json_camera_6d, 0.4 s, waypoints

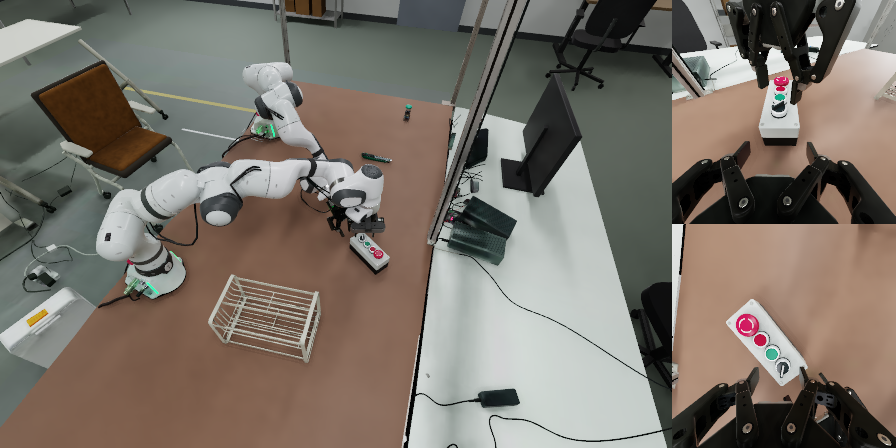R 114 43 1290, 0 61 79, -100 0 0, 67. L 69 34 1367, 48 88 5, -79 46 -40, 88. Camera 1130, 1 -64 -77
{"right": {"position": [0.114, 0.043, 1.290], "rotation": [0.002, 0.794, -0.607, -1.000, 0.001, -0.001], "gripper": 0.067}, "left": {"position": [0.069, 0.034, 1.367], "rotation": [0.371, -0.151, -0.916, -0.794, 0.460, -0.397], "gripper": 0.088}}

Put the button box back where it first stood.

{"right": {"position": [0.123, 0.061, 1.290], "rotation": [0.465, 0.548, -0.695, -0.879, 0.381, -0.288], "gripper": 0.088}, "left": {"position": [0.061, -0.061, 1.428], "rotation": [0.402, -0.074, -0.912, -0.795, 0.465, -0.389], "gripper": 0.088}}
